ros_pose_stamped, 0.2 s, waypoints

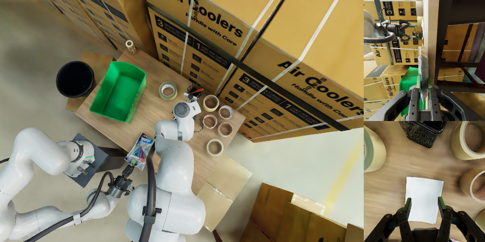R 532 -94 68, 13 3 -99, 26 -97 0, 60. L 135 8 9, 100 7 0, 0 0 -100, 13. Camera 329 -215 1201, 15 10 -98, 57 -82 0
right_pose: {position: {x: 0.5320, y: -0.0942, z: 0.0678}, orientation: {x: -0.989, y: -0.130, z: -0.068, w: 0.008}}
right_gripper: {position: 0.0597}
left_pose: {position: {x: 0.1348, y: 0.0082, z: 0.0093}, orientation: {x: -0.517, y: 0.484, z: -0.481, w: 0.516}}
left_gripper: {position: 0.0126}

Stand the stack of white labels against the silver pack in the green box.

right_pose: {position: {x: 0.5324, y: -0.0940, z: 0.0676}, orientation: {x: -0.989, y: -0.133, z: -0.064, w: 0.011}}
left_pose: {position: {x: 0.1327, y: 0.0081, z: 0.0098}, orientation: {x: -0.521, y: 0.481, z: -0.479, w: 0.518}}
left_gripper: {position: 0.0000}
